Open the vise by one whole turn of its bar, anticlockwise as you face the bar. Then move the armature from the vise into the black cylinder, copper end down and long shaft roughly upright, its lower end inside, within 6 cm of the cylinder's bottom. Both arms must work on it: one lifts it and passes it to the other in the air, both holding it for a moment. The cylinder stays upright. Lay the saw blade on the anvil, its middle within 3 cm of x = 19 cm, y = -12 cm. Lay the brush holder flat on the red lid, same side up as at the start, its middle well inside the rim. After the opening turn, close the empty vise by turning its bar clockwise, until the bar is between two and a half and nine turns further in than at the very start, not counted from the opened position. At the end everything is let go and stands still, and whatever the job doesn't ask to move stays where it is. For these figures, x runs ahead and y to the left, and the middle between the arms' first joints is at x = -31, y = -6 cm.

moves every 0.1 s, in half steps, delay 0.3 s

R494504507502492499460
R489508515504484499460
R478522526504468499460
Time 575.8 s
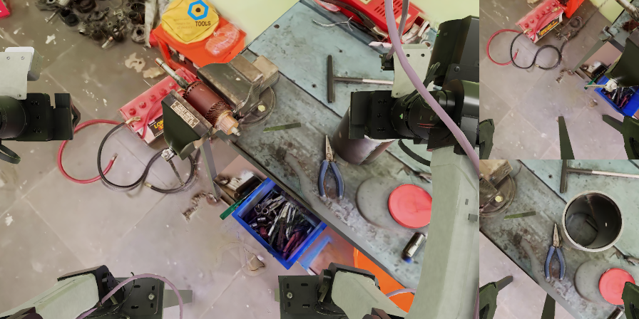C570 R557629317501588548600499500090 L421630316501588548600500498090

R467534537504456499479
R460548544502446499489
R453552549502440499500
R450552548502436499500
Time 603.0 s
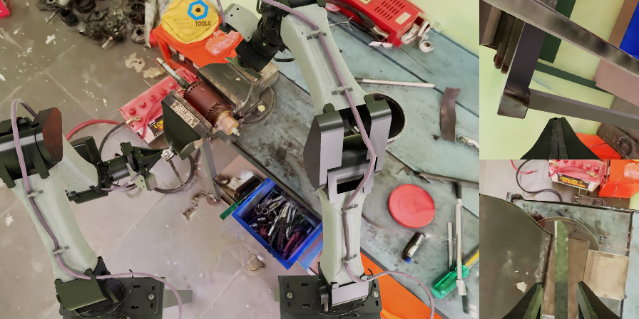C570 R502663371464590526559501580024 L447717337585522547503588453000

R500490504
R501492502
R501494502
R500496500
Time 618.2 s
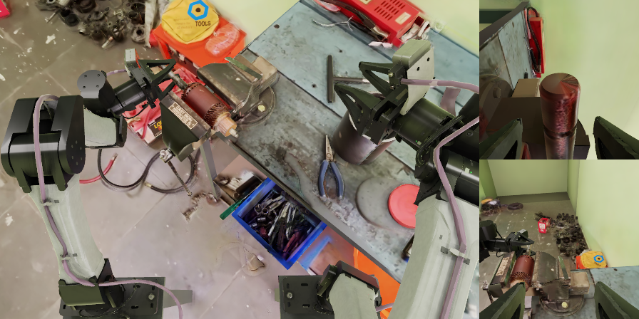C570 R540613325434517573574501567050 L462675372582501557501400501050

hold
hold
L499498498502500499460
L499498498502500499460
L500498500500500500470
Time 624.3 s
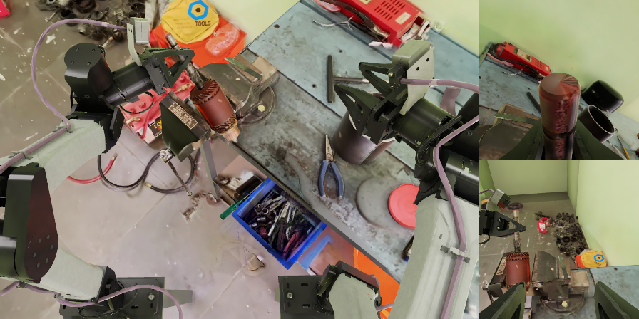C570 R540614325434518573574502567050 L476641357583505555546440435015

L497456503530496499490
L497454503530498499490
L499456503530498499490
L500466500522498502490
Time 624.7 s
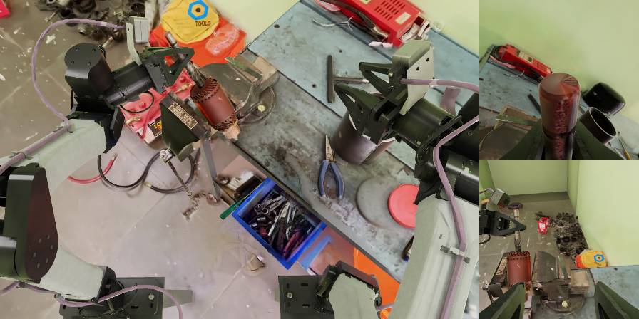C570 R540614325434518573574502567050 L476640357583505556547440436015

L504476499514498507490
L511464496517496517490
L515446490526496526490
L527408476541502531490
L536374466552508533490
L545354456561520529490
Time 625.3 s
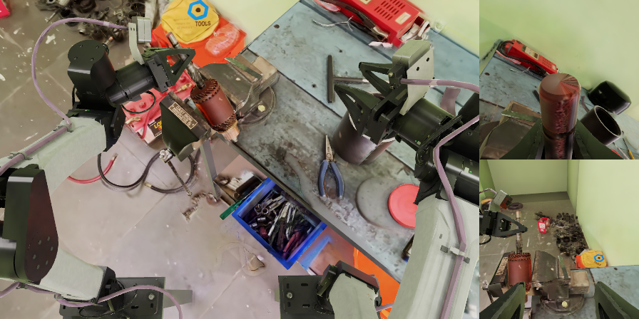C570 R540614325434518573574502567050 L477643358580513559554441440015

L550346448569530526490
L553356440572542523490
L555368437574550522490
L556378435574554522490
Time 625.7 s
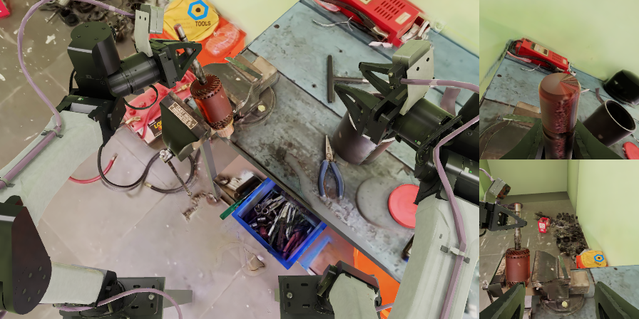C570 R540614325434518573574502567050 L481632355578520560562456435015

L557382432575558521490
L565382431576560517490
L574380432576562513490
L586388435571562506490
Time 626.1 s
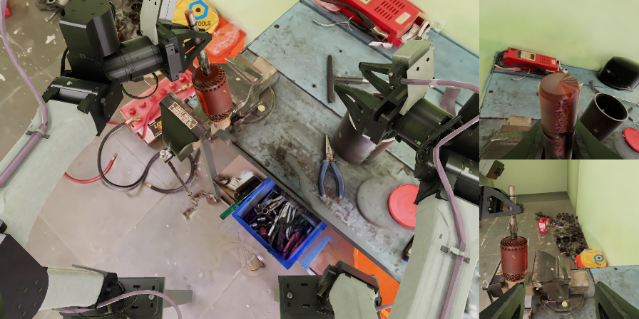C570 R540614325434518573574502567050 L487622351583522552556471422015

L597400442567562501490
L605420449562562499490
L608442459558560498490
L606458468555556497490
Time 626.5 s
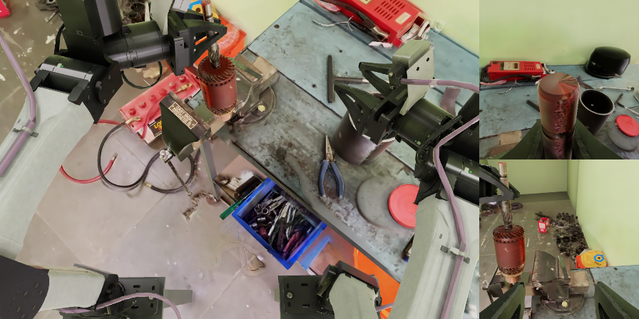C570 R540614325434518573574502567050 L494610345588522542546484413015

L600464475554550495490
L592464478555546493490
L589458479558542490490
L586454478559540487490
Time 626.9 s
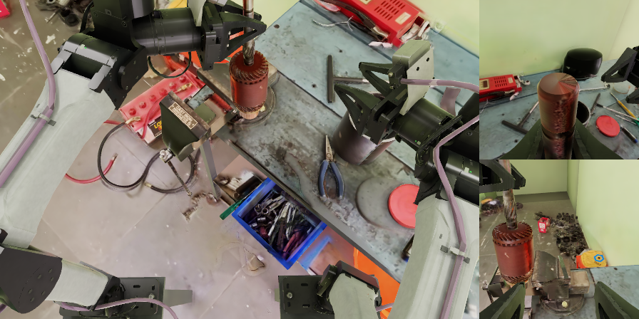C570 R540614325434518573574502567050 L509604340594520526529487405015

L582452478560538482490
L561452480560532482490
L553454483557530481490
L547452488559528481490
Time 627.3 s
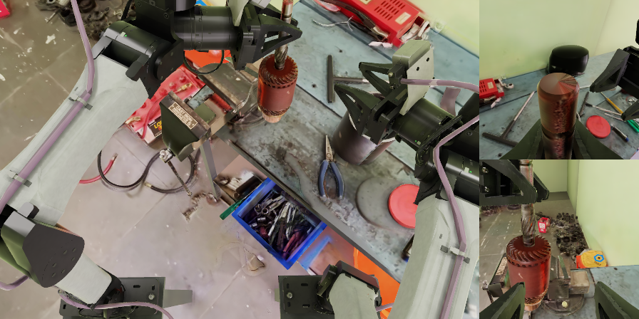C570 R540614325434518573574502567050 L524605338597521515518488402015

L546446492558526479490
L540444493560526478490
L529444493558524479490
L525442492558522479490
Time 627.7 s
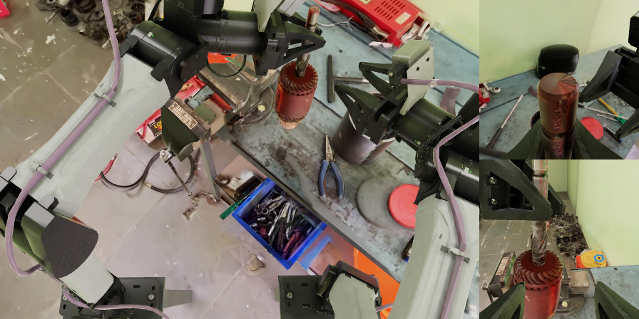C570 R540614325434518573574502567050 L530607335597522510513487402015

L528442489558522479490
L532444487558524477490
L535446486558526477490
L529448486556526478490
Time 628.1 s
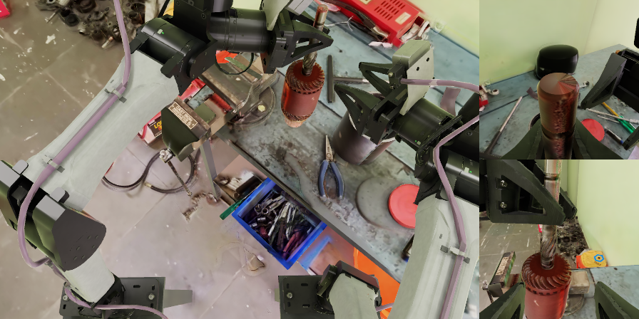C570 R540614325434518573574502567050 L532607336597521509512488402015

L525446488558524477490
L522444489558524477490
L517438489558522477490
L517436489558522477490
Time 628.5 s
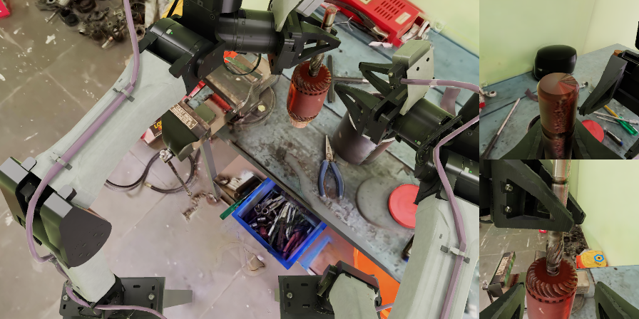C570 R540614325434518573574502567050 L536608336597522507510487401015

L514438488558522477490
L514440486558522477490
L514444486558522477490
L514444486556522478490
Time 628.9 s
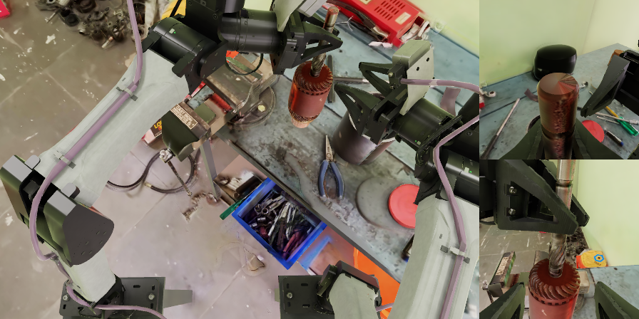C570 R540614325434518573574502567050 L536608336597521507510488401015

L514444488556522478490
L513444488553522477490
L511440489551518477490
L509438490549516476490
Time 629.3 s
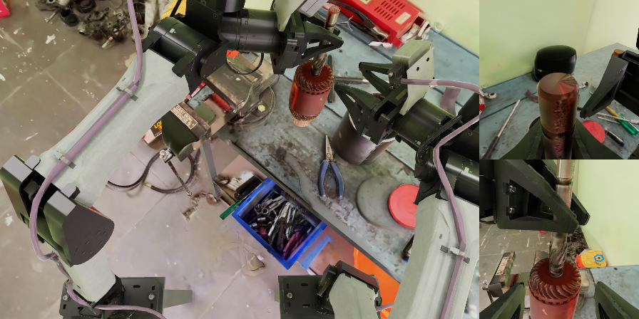C570 R540614325434518573574502567050 L536608336598521506509490401015

L506434493547512477490
L506434498544508476490
L505436502540504477490
L505438507537502479490
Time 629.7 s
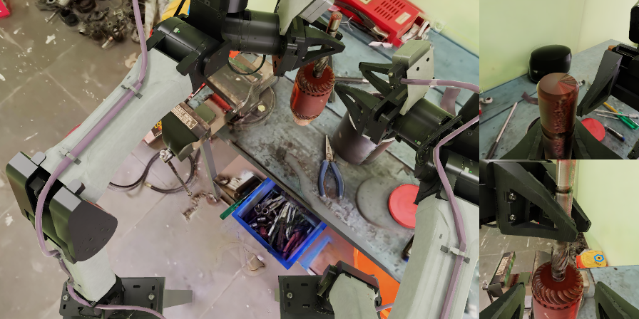C570 R540614325434518573574502567050 L537609334598520502503494400015

L506440509534500478490
L504440511532498478490
L504442511530498479490
L504442511530498479490
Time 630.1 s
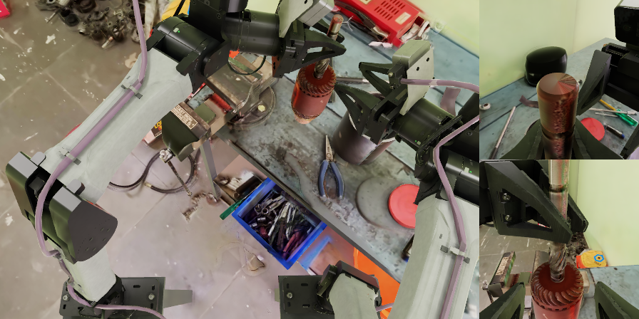C570 R540614325434518573574502567050 L537608333598519499499498400015

R494498517502504499495 L504442511530498479490
R491496536506508500495 L506442510530498479490
R470504553504508500500 L506442510529498480490
R456508563504506500500 L506442510529498480490
R451510556502502499500 L504442511529498480490
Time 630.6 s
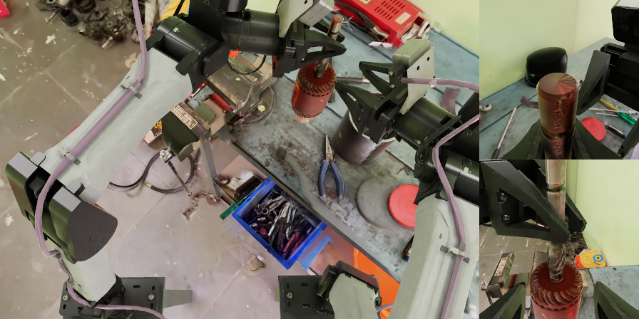C570 R540614326434517574575501566046 L537608333598519499499499400015

R458512547500502500500 L506442510529498480490
R478506530 L506442510529498480490
R491502516 L506444510529498480490
R501496508 L506446510529498480490
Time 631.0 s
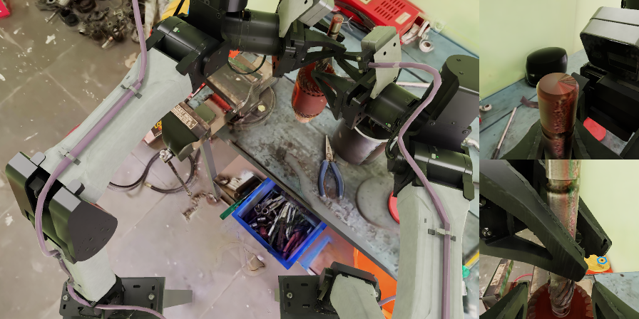C570 R532617333433518572573502568046 L537608333598519499499499400015

R500496506 L506448510529498480490
R499496503 L506448510529498480490
R499496503 L504448511529498480490
R496498501502498499460 L506448510529498480490
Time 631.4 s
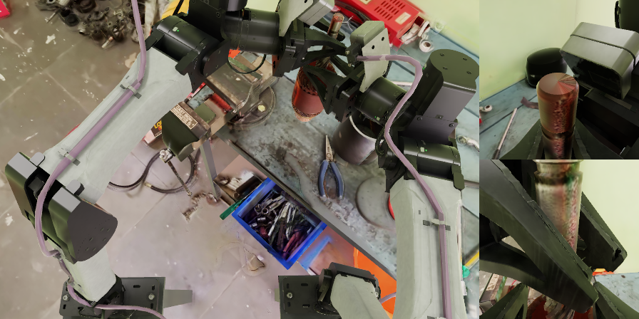C570 R530618336434518573574503567046 L537607333598519499499499400015

R498500501502498499460 L506448510529498480490
R498500501500498500476 L506448510529500480490
R498500501500500500486 L506448509529500480490
R500500500500500500486 L506448509529500480490
